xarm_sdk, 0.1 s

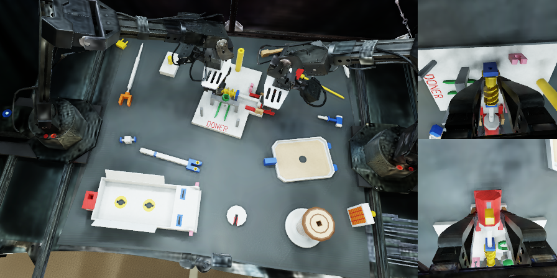R 140 -123 43, 1 0 -100, -97 24 -1, 36. L 175 24 41, -1 -2 -100, 97 -24 -1, 17. Camera -305 21 802, 38 2 -93, 9 -100 1
right.set_servo_cartesian([139.8, -122.9, 43.2, -179.6, 0.3, -103.9])
right.set_gripper_position(456)
left.set_servo_cartesian([175.4, 23.5, 41.2, -179.6, 1.0, 76.4])
left.set_gripper_position(222)

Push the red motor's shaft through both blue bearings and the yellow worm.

right.set_servo_cartesian([140.3, -116.0, 43.0, -179.6, 0.5, -103.7])
right.set_gripper_position(0)
left.set_servo_cartesian([175.4, 23.5, 41.2, -179.6, 1.0, 76.3])
left.set_gripper_position(0)
